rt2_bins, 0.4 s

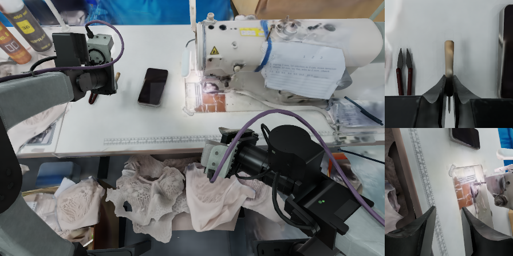R 269 -68 121, 61 67 -42, 71 -24 66, 36. L 497 237 42, 71 -13 -69, -18 -98 1, 8. Camera 79 14 575, 43 -4 -90, -5 -100 2

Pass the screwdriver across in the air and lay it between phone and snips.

0 128 128 128 128 128 128 149 127 129 124 128 128 128 255
